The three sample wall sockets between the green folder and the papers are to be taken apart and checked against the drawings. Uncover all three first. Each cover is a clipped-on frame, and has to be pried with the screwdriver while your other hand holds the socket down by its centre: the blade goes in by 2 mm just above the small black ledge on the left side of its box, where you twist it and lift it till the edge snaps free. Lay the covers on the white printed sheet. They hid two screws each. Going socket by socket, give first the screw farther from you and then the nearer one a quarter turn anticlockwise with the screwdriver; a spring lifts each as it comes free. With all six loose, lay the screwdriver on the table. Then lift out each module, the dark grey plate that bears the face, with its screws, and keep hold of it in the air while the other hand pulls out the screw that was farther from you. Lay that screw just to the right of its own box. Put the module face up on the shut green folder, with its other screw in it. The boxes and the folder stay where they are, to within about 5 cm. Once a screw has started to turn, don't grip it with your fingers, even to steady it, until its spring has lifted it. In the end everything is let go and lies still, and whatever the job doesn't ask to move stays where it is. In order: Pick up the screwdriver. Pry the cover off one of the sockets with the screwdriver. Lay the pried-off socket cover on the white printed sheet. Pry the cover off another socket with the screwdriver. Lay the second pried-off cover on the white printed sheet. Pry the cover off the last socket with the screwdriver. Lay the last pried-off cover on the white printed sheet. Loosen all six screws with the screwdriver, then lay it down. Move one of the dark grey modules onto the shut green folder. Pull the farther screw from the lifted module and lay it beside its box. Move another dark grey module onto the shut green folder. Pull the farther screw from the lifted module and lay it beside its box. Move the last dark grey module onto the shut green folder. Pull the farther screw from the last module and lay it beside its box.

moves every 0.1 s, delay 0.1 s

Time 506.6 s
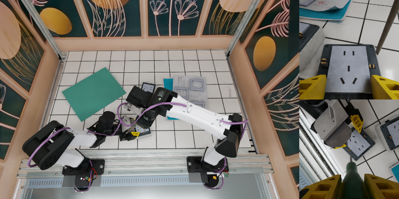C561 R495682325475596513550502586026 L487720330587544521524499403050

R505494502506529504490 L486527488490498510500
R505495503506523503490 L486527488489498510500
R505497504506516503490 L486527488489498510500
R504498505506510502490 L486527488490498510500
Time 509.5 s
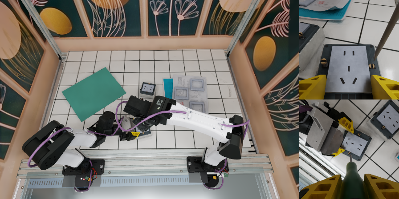C561 R494683324478594525574499568026 L487720330587544521524499403050

R496500501 L486527487490498510500
R498499500 L486527487490498510500
L486527488489498510500
L486527488489498510500
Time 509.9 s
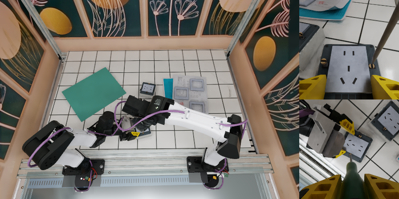C561 R493683325478594525574499568026 L487720330587544521524499403050

L486527488490498510500
L486527487490498510500
R500502499 L486527488489498510500
R499503499 L486527488490498510500
R499504499499500499490 L486527488490498510500
R499505499 L486527487489498510500
R499504499 L486527488490498510500
R500502499 L486527488489498510500
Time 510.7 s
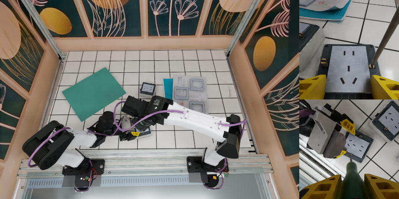C561 R493684324478594525574499568026 L487720330587544521524499403050

L486527488489498510500
L486527488490498510500
L486526487490498510500
L486527487489498510500
L486527488489498510500
L486527488489498510500
R500502500 L486527488489498510500
R500503500499500499490 L486527487489498510500
R500505500 L486527487489498510500
R500506500499500498490 L486527487490498510500
R500506500 L486527488490498510500
R500507500499500497490 L486527488489498510500
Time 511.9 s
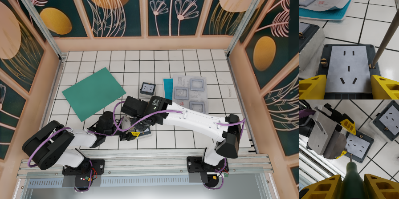C561 R493684325479595525574499567026 L487720330587544521524499403050

R499508500499499497490 L486527488490498510500
R499509500498500497490 L486527488489498510500
R500506500 L486527487489498510500
R500504499 L486527488489498510500
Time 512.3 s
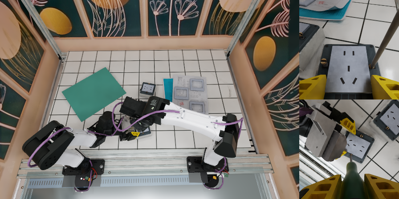C561 R492686325480595524574498568026 L487720330587544521524499403050

R500504499 L486527487489498510500
R500504499 L486527488489498510500
R500504499 L486527487489498510500
R500504499 L486527487489498510500
R501504499 L486527487489498510500
R501504499 L486527488489498510500
R501504499 L486527488489498510500
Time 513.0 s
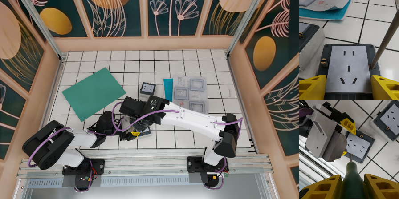C561 R492686325481595524574498568026 L487720330587544521524499403050

R506507498499500496490 L486527487489498510500
R510510497498500494490 L486527487489498510500
R513512496498500492490 L486527487489498510500
R515513496497500491490 L486527487489498510500
R514513497498493491490 L486527487489498510500
R513513497498485491490 L486526488489498510500
R512513497498479492490 L486527488489498510500
R512513496497475492490 L486527487489498510500
R513513496497473493490 L486527487489498510500
R514513496497472493490 L486527487489498510500
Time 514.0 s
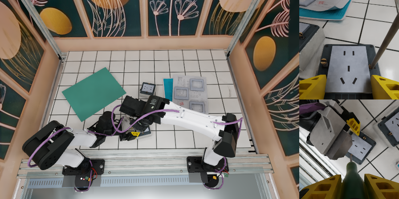C561 R491686324478595521561496579026 L487720330587544521524499403050

R513513496498471493490 L486527488489498510500
R512513495498471494490 L486527487489498510500
R512512495498471495490 L486527487489498510500
R511512495498470495490 L486527487489498510500
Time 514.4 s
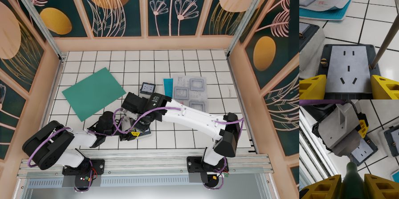C561 R491686324475596514540497592026 L487720330587544521524499403050

R511512495498470496490 L486527488489498510500
R510512495498470496490 L486527488489498510500
R510511496498470496490 L486527487489498510500
R510511496499470496490 L486527487489498510500
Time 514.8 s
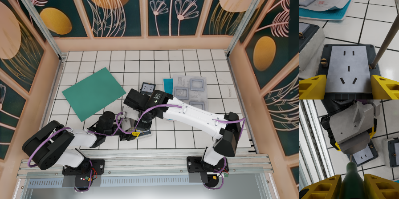C561 R491686323471596506512497599026 L487720330587544521524499403050

R510511497499470495490 L486527487489498510500
R509511497499470495490 L486527488489498510500
R508511498499470495490 L486527487489498510500
R508510499499470495490 L486527487489498510500
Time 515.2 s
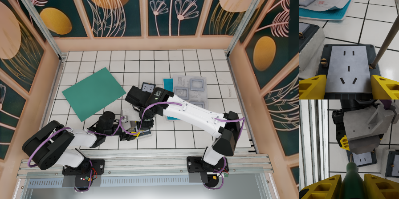C561 R492686323470596499490497599026 L487720330587544521524499403050

R508510499499470496490 L486527487489498510500
R508510499499470496490 L486527488489498510500
R508509499500470497490 L486527488489498510500
R507509500500470497490 L486527487489498510500
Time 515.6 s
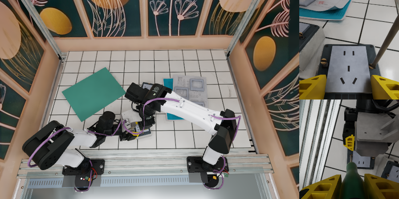C561 R492686323472596491465498594026 L487720330587544521524499403050

R507509500500470497490 L486526487489498510500
R506509501500470497490 L486527487489498510500
R506509501500470497490 L486527488489498510500
R506508501500470498490 L486527487489498510500
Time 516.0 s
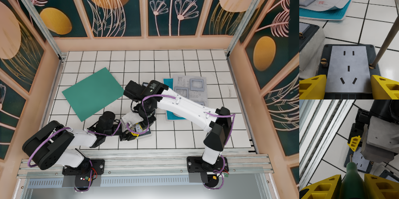C561 R492686322476596484442499582026 L487720330587544521524499403050

R506508502500477498490 L486527487489498510500
R506508502500485499490 L486526487489498510500
R505508503500491499490 L486527488489498510500
R505508503500494498490 L486527488489498510500
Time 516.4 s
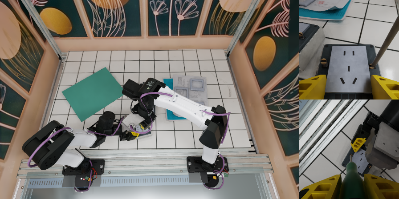C561 R493686322479596480428499570026 L487720330587544521524499403050

R504508503500496498490 L486527487489498510500
R504508504500497498490 L486527487489498510500
R504508504500497498490 L486526487489498510500
R504508504500497498490 L486527488489498510500
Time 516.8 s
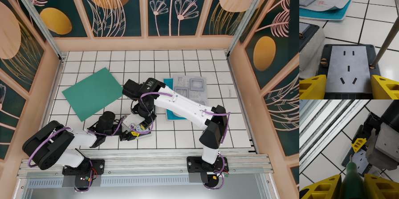C561 R493686322480596480427499568026 L487720330587544521524499403050

R503506503499504499490 L486527487489498510500
R502503502499511500490 L486527487489498510500
R502499501500510502490 L486527487489498510500
R502494501501508504490 L486527488489498510500
R505488500502504506490 L486527488489498510500
R508482499503502507490 L486526487489498510500
